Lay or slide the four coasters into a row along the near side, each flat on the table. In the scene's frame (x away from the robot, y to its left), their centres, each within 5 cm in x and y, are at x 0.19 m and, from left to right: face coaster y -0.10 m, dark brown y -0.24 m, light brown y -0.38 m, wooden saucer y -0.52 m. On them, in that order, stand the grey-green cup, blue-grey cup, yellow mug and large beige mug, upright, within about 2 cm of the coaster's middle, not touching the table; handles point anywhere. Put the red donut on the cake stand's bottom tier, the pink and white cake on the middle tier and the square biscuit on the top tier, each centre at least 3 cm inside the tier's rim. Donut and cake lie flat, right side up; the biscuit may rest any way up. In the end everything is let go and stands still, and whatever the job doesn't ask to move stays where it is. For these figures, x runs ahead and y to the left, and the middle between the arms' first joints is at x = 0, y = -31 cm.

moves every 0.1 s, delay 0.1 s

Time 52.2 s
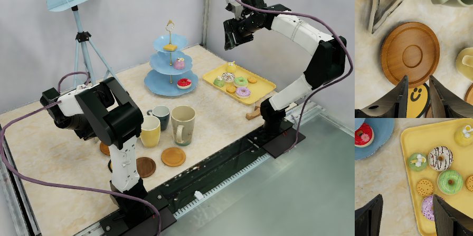C541 R561635517462562569587499549052 L436677431520573566579448533022

R542500494495505497500 L506513497500503497500
R536497494496503497500 L505508498501503497500
R524495495498501498500 L506505497501502497500
R518492495499499498500 L507505497501502496500
R515490497500499499500 L508505496500502496500
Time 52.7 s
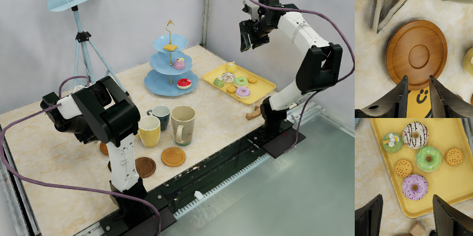C541 R576637517472568568593501538052 L436680431521573565580449532022

R515489498501500498500 L508505496500502496500
R512492498501499498500 L508504496500502496500
R507494497500498498500 L506502497500501497500
R505496497 L504501498
R505498497500498499500 L503500499
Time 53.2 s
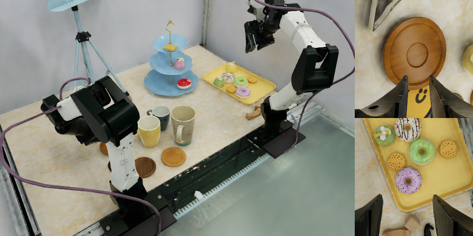C541 R581638516474570567593501536052 L437681430523572566579447531022

R505499497499499499500 L502500499
R506502497 L502500498
R504502497
R502501497
R501501497
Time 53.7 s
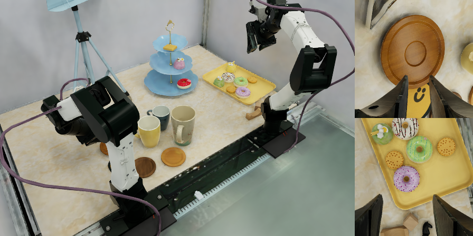C541 R583638516474570566594501535052 L438681430524572565578446531022

R501501497
R501501497
R501501497
R501501497
R501501498
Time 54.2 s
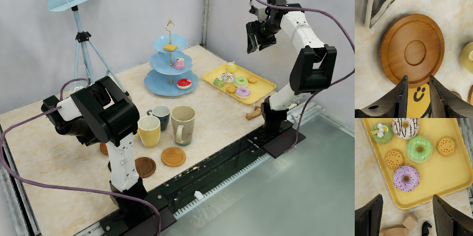C541 R583638516474570566593501536052 L438681430524572565578446531022

hold
hold
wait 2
L494508501
L489516501
L484522502
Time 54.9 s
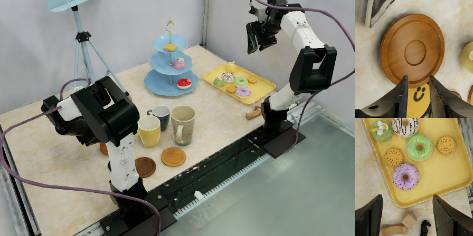C541 R583639515474571566593500537052 L438681430524572565578446531022

L482525502
L484521504
L487517505502502502500
L489514506503502502500
L492511506503502502500
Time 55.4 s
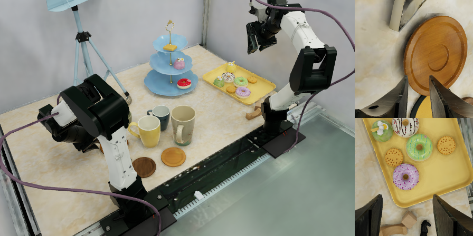C541 R583639515474571566593500537052 L433689429525573564577445533022

L494509506503501502500
L498509505503501502500
L499508505
L501508505
L502508507
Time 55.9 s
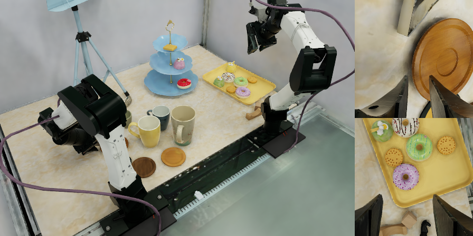C541 R583639515474571566593500537052 L432692429524573564578446532022

L503508507
L502507506
L501504506
L501503506
L501503505
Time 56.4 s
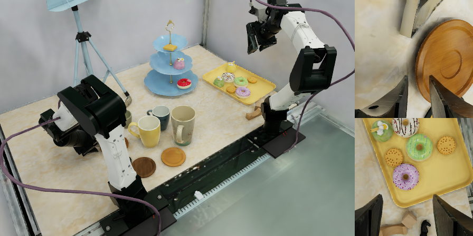C541 R583639515474571566593500537052 L432693429522572565579447531022

L502503505
L502503504
L501501503
hold
hold
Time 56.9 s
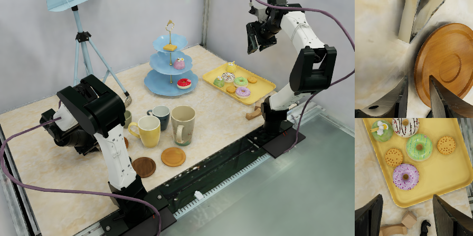C541 R583639515474571566593500537052 L433694431523572566578446531022

hold
hold
L500501500499500500478
L500501499499500500478
L499500500499500500487
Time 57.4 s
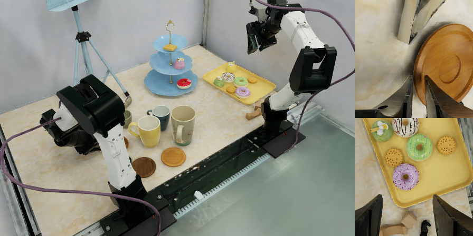C541 R583639515474571566593500537052 L433694431524571566578446531011

L499500499499500500490
L499500499499500500490
L499499499499500500490
L492484505501500503490
L484468511503500505490
L487468509503500504490
L493473505503500504490
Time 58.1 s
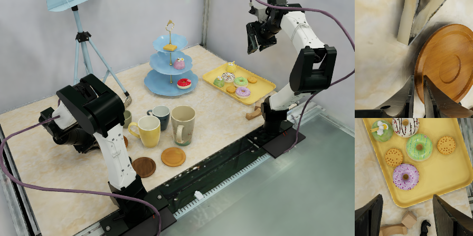C541 R583639515474571566593500537052 L431692432524572566578446531010

L503483497501500501491
L507487494500500500491
L507489494500500500491
L507489494500500500491
L505490495
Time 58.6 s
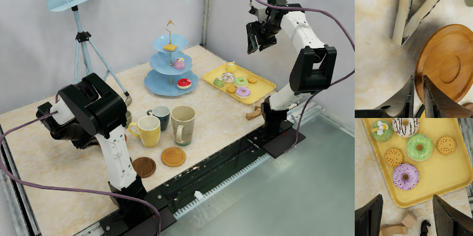C541 R583639515474571566593500537052 L432688432524572565578445532010

L504492497
L502493498
L502493498
L501493499
L501493499
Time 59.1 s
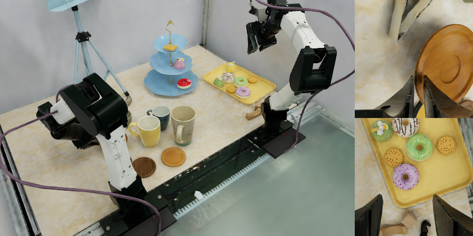C541 R583639515474571566593500537052 L432687431525572564577445532010

L501494499
L501496499
hold
hold
hold
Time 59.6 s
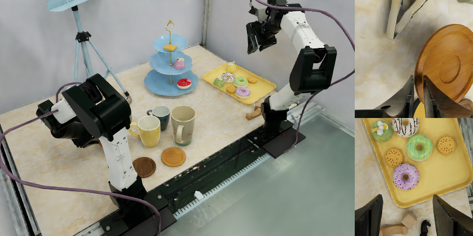C541 R583639515474571566593500537052 L433685431523572566578446531010

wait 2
L493494499500501500491
L485487499500502500491
L483467501500504500491
L482451505501505501491
L496441506501506499491
L512439505500507497491
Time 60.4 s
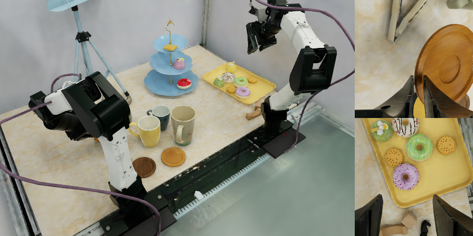C541 R583639515474571566593500537052 L428676432524572565581448528010

L526445506499507496491
L534449511500507496491
L539458517500506497491
L539467520500504497491
L536473522500502497491
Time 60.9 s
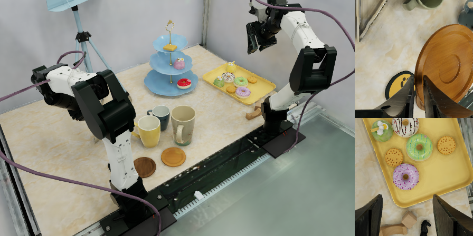C541 R583639515474571566593500537052 L437659436531572562582447520010

L533478524500501498491
L531480527501500500491
L530482530502500501491
L529484533503500502491
L527485535504499502491
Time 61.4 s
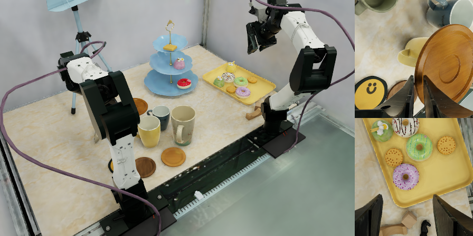C541 R583639515474571566593500537052 L454655443538573556582445516010

L527485537505499502491
L527486538505499502491
L528487539506499502491
L528489540505499502491
L529491540505499501491
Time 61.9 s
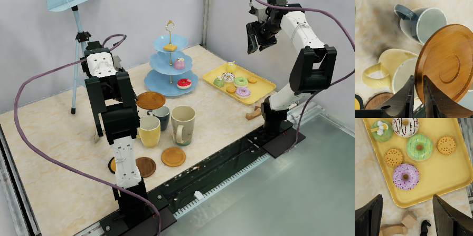C541 R583639515474571566593500537052 L468653451541573554583445512010

L530493541504499501491
L531493539504499501491
L532492539505499501491
L534492537505499501491
L535492537505499500491
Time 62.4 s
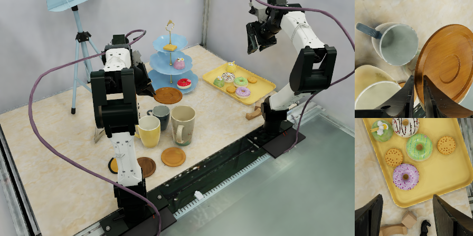C541 R583639515474571566593500537052 L485653459544574551584446507009

L536491536505499500491
L537491535505499500491
L538491533506499500491
L540491531506500500491
L541493530506500500491
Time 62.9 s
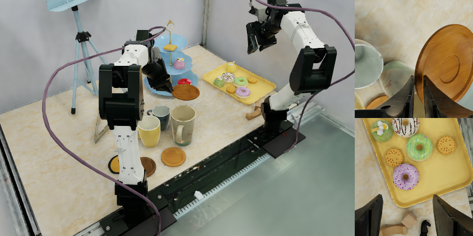C541 R583639515474571566593500537052 L499653465546575549584446504009

L542493530506500500491
L542497530506499499491
L541500530506499499491
L540506530506499499491
L539509531506500499491
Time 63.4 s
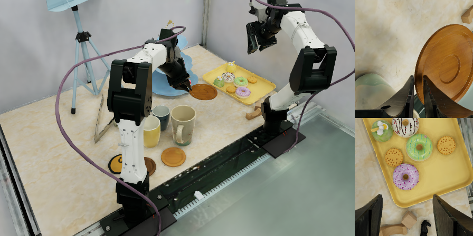C541 R583639515474571566593500537052 L516655469548575546585447499009

L536515531506500498491
L534519531507500498491
L529524530507500498491
L525529530508500498491
L521534527507501498491
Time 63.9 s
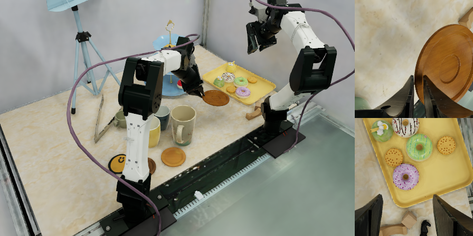C541 R583639515474571566593500537052 L529664472549576543585447496009

L517540525506501498491
L516543522505502498491
L515541520506502498491
L513529518506502498491
L513522516507502497491
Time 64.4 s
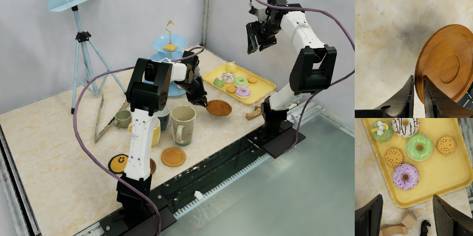C541 R583639515474571566593500537052 L535681477550576542585447494009

L512517517507502497491
L511517515507503497491
L509516512505503498491
L508516510504502498491
L508513509504502498491
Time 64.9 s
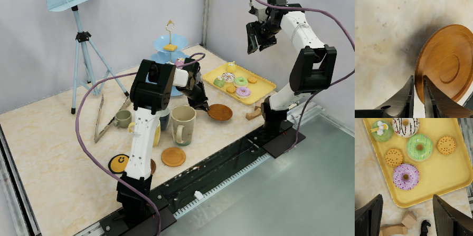C541 R583639515474571566593500537052 L536687479551574543584447492009

L508513509505502498491
L507513509504502499491
L507512508504502499491
L506511508504501499491
L506511509504501498491
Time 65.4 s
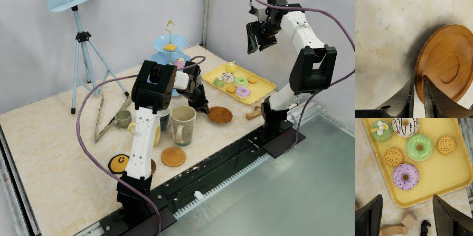C541 R583639515474571566593500537052 L537691479552574542584447491009

L506510508504501498491
L505509509504501499491
L505507508503501499491
L505505508504501499491
L505504508504501499491
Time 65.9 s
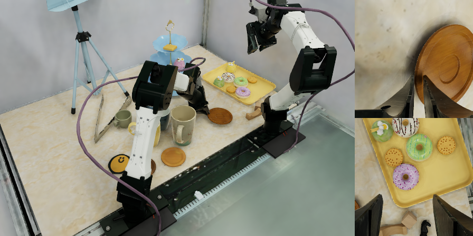C541 R583639515474571566593500537052 L537693479552574543584446491009

L505504508504501499491
L504504507503501499491
L503504504
L501503502
L499503501
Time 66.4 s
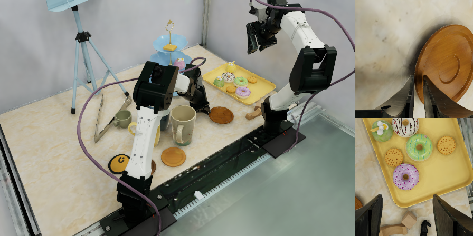C541 R583639515474571566593500537052 L539693481554571545583445488009

L498502500
L498502499
L498502500
L498502499
L498502499
L499502499
L499502499
L499502499
L499502499
L499502499499500501514
L499501499499500501513
L499501499499500500512
hold
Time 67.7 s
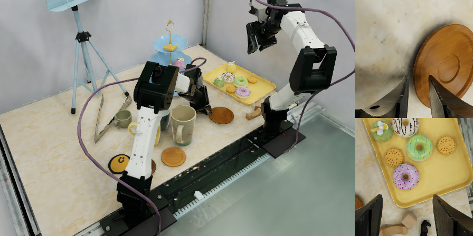C541 R583639515474571566593500537052 L539694481554571544583445487021

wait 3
L498482508503499499500
L497463515505499498500
L494450511506500500500
L494438506508501502500
L491427495511502507500
L488415488515502510500
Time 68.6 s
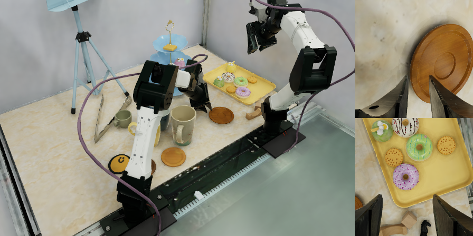C541 R583639515474571566593500537052 L538690481551575543585449488021

L492423493515502507500
L493432487515503508500
L492447479513504509500
L492464479510503508500
L490463474511503508500
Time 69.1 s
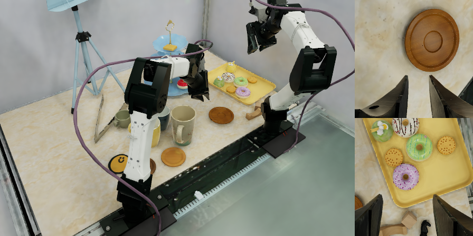C541 R583639515474571566593500537052 L533671475543576549590462481021

L488461473513503507500
L486460468515504508500
L485456466516505508500
L485456466518505508500
L484460466518505508500
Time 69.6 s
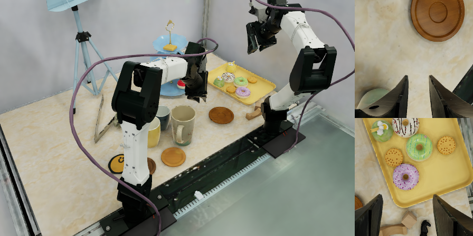C541 R583639515474571566593500537052 L529664464537577553593474474021

L483466465517505509500
L484469467516505508500
L488475478514503505500
L489478481512502504500
L490481483511502504500
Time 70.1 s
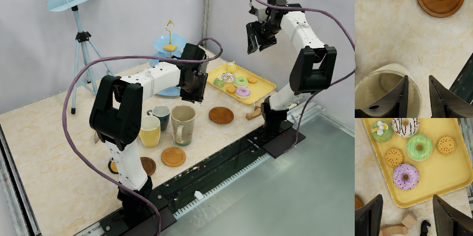C541 R583639515474571566593500537052 L523654449532571562593490463021

L491483482511502503500
L494484487509502501500
L495484490509501500500
L496486492507500499500
L497490491506501499500
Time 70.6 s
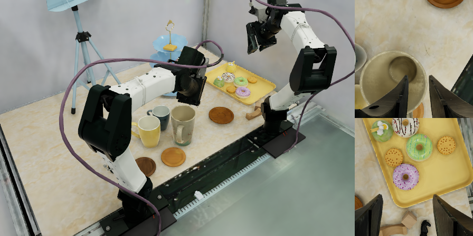C541 R583639515474571566593500537052 L519652444530569566592498461021

L497488490506501498500
L498487493507500498500
L499491495506500498500
L500495497506500497500
L500498499505500497500
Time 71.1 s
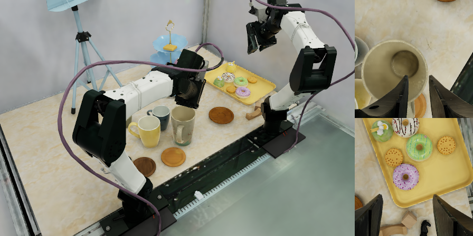C541 R583639515474571566593500537052 L518652441529569567591500460021

L502494501505500496500
L504487504507500495500
L505484505508500495500
L505484505508500495500
L505484505508500495500
L505484505507500495500
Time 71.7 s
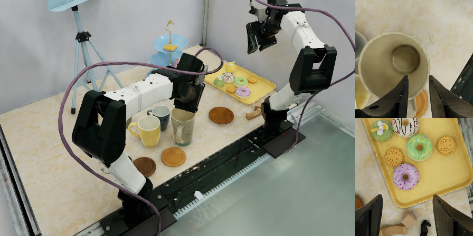C541 R583639515474571566593500537052 L517655439528570565591501459021

L504485505507500495500
L503489504505500496500
L502495503503500498500
hold
L501502500
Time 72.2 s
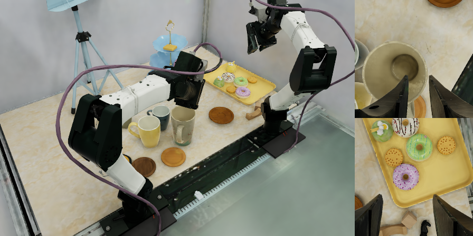C541 R583639515474571566593500537052 L518650440531564570591500459021

L500503499
L500503499
L499503499
L499502500
L499502500
L499502500
L500502500
L500502500
L502510502499499500518
L505517505499499500518
L508526508499499500513
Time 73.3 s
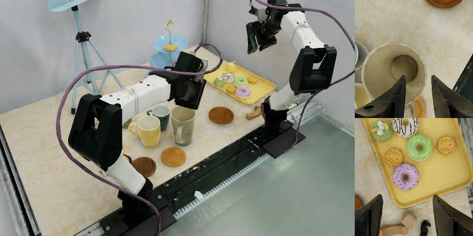C541 R583639515474571566593500537052 L518652440531565570591500459033

L511528510
L510518509
L509513509502500497500
L508509509503500497500
L508510509503499497500
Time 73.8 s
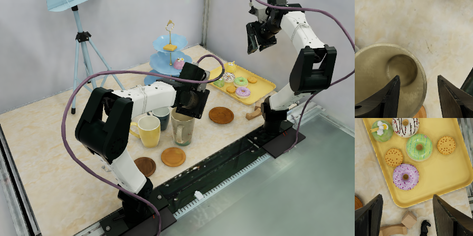C541 R583639515474571566593500537052 L520662442530567568591501459039

L506512507502499498500
L505509505502499498500
L505506505502500497500
L505505504502500497500
L505506504502500497500
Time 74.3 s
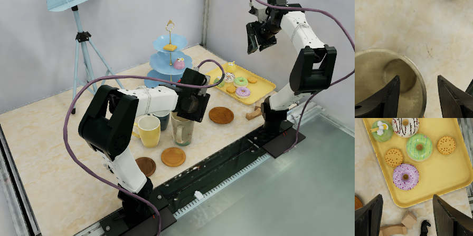C541 R583639515474571566593500537052 L521667443529567568591501459039

L504507504
L504506504
L504503503
L503500503
L503499502
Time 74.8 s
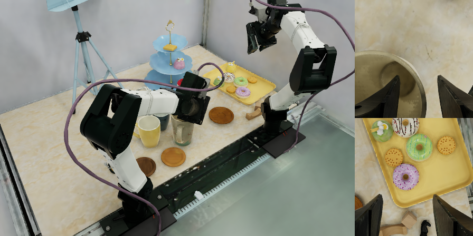C541 R583639515474571566593500537052 L521670444530566569591501459039

L503498502
L502499502
L502499502
L502499501
hold
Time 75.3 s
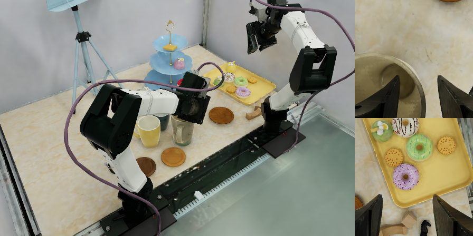C541 R583639515474571566593500537052 L522669444530565570591501459039

hold
hold
hold
hold
hold
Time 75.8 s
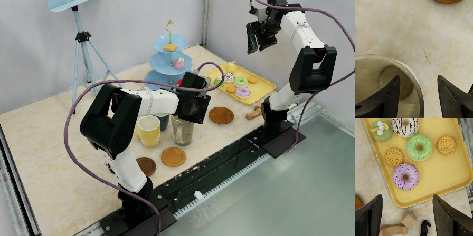C541 R583639515474571566593500537052 L522669444531565570591500459039

hold
L500501500500500500460
L500501500500500501460
L500501500500500501475
L500502499499500500488
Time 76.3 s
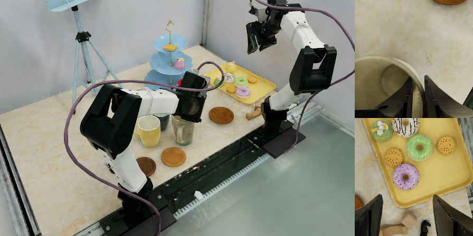C541 R583639515474571566593500537052 L522669445531564570592500460012

L500502499499500500488
L500502499499500500488
L503481504501500499490
L507461509504500497490
L505463507503500498490
L503465505503500498490
L502468506505500498490
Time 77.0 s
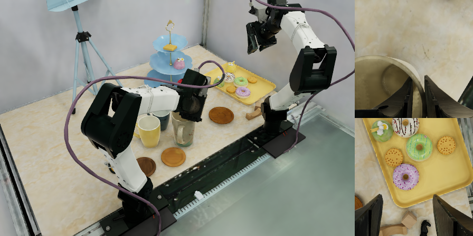C541 R583639515474571566593500537052 L522669443530568566591499459012

L501469507506500498490
L501469507507500498490
L502469508508500498490
L502468509508499497490
L502468509508499497490
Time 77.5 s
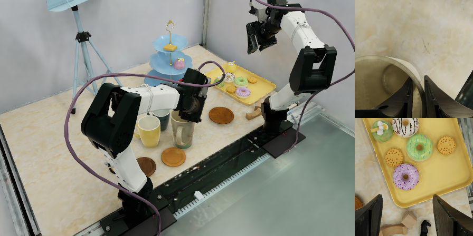C541 R583639515474571566593500537052 L521669442529571564591499459012

L502468509508499497490
L502469509508500497490
L502468509508500497490
L503469510509500497490
L504470511509499496490
L504476511509499497490
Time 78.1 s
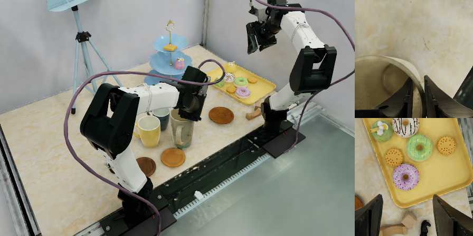C541 R583639515474571566593500537052 L521666442529571564591499459012

L502486509506499498490
L501495506504500500490
L501499504
L502500504
L502500503
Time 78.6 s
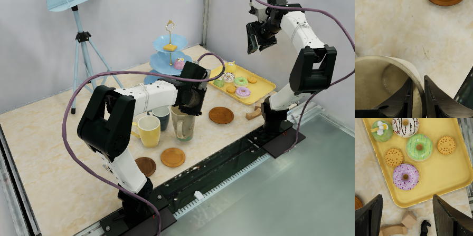C541 R583639515474571566593500537052 L521661444530566568592499460011

L501501502
L501503500
L500504499
L500504499
L500504498
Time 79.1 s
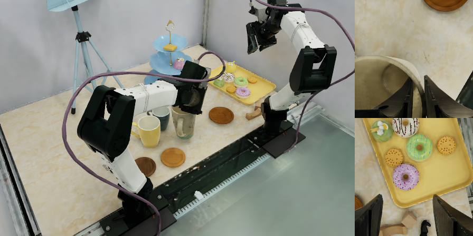C541 R583639515474571566593500537052 L522660445531565570591500460011

L500505498
L500505498
L500504499
L499504499
L499504499
L506504505
L514503512
L524501521
L531492529
L535483534503498496490
L535480535504498495490
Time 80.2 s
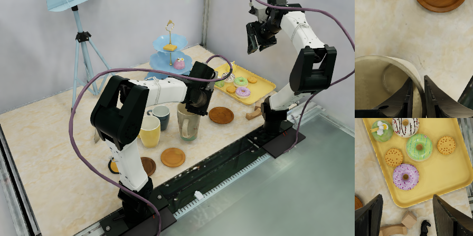C541 R583639515474571566593500537052 L528665449530569566591502458011

L534482534503497496490
L533485532502497497490
L532488531502497497490
L530489529501497498490
L529490528500497498490
